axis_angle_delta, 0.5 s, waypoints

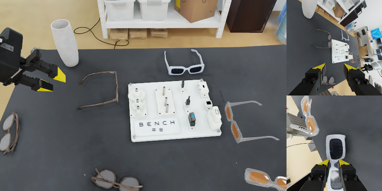R 362 -515 30, -38 24 -89, 73 -52 -45, 20. L 518 248 262, 25 -61 -75, 0 -78 63, 46. Camera 110 35 685, 65 -1 -76, -1 -100 0

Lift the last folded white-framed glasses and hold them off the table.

right position: 0.0 0.1 2.4; rotation: -0.30 0.54 0.79 0.1; gripper: 0.0
left position: 0.0 0.0 0.0; rotation: -0.51 0.03 -0.86 0.3; gripper: 4.7
